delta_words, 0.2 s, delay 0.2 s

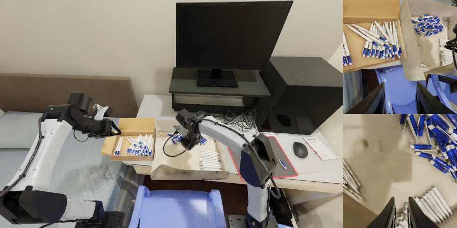R 68 683 421, -10 99 12, 73 -1 68, 18. L -268 523 398, 46 82 32, 89 -43 -18, 39. Camera 791, -2 72 70, 100 3 0

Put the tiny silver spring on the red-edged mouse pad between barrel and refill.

R left 80 down 36 away 26 tipaway 3 ccw 6 tipleft 2 open 1 L right 0 tipaway 0 open 1
